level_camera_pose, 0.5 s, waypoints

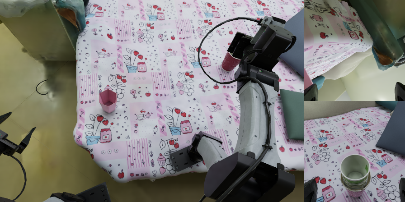R 376 417 421, 42 34 84, 90 -7 -43, 90. L -391 592 169, 24 45 86, -76 -47 45, 83. Camera 1161, 8 91 41, 100 -8 0
R594604355542534584590493457090 L402648292524545586424453545083

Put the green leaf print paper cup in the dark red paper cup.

R594606356542536583590493457090 L402648292524545586424453545084
